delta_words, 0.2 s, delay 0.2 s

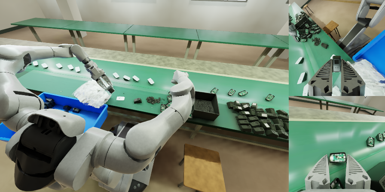R 403 719 815, 50 72 48, 81 -19 -55, 79. L -282 610 692, 50 84 -19, -75 32 -57, 34. Camera 751, 0 71 70, 100 -1 0

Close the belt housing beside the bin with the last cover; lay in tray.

R right 0 tipaway 0 close 21 L left 15 up 30 near 53 tipaway 6 cw 16 tipright 4 close 11
